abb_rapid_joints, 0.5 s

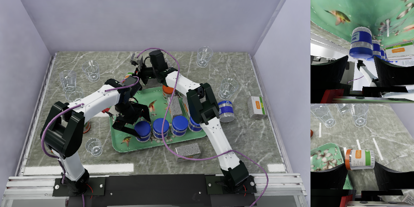R joints 29 153 125 -4 -43 -19, 517 113 38, 20 90 -39, 97 -24 -6, 77. L joints -34 100 73 -61 21 -96, 219 55 94, -18 -30 -94, 89 -46 -2, 85. Camera -180 23 962, 51 -2 -86, -2 -100 2
T_ROB_R: MoveAbsJ [29.2,152.8,125.2,-4.3,-42.7,-19.4], vmax, fine, tool0;
T_ROB_R: g_MoveTo 76.8;
T_ROB_L: MoveAbsJ [-33.7,100.2,72.8,-61.1,20.5,-95.6], vmax, fine, tool0;
T_ROB_L: g_MoveTo 85.5;

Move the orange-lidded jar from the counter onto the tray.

T_ROB_R: MoveAbsJ [29.2,154.4,124.7,-0.4,-42.8,-19.5], vmax, fine, tool0;
T_ROB_R: g_MoveTo 35.6;
T_ROB_L: MoveAbsJ [-28.7,100.8,86.0,-77.1,19.3,-80.9], vmax, fine, tool0;
T_ROB_L: g_MoveTo 86.0;
